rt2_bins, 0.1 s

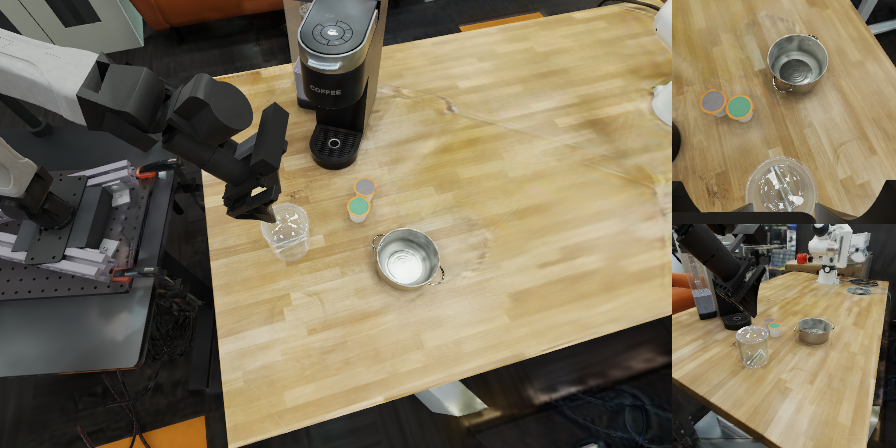R 451 -65 174, 64 -9 -76, -14 -99 0, 54. Camera 542 -358 664, 3 45 -89, 100 -7 -1

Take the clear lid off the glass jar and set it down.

0 130 128 122 128 128 128 63
